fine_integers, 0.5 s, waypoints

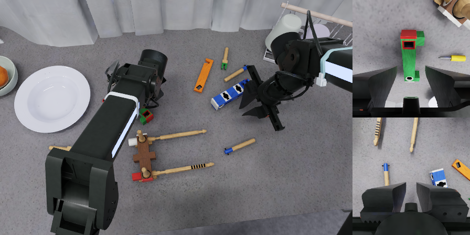R 374 -248 124, 6 40 -92, 100 3 8, 18. L 502 13 59, 31 15 -94, -43 90 -1, 49. Camera 157 6 756, 36 -11 -92, -29 -96 1
37397,-24802,12445,-19804,-20725,-4926,1814,50186,1298,5903,-6245,27253,1033,4893

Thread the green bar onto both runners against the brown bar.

37412,-24797,12437,-19824,-20704,-4925,1756,48838,76,4567,-6269,27244,1061,4958
